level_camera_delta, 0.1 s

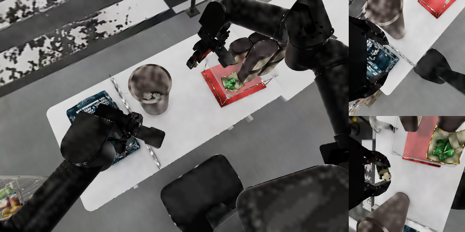R 94 773 509, -22 97 6, -74 -13 -66, 47. L -154 681 129, -1 100 0, -34 -1 -94, 96. Camera 956, 0 95 30, 100 0 0

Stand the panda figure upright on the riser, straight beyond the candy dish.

R514492498502483491455 L500500500500500500501
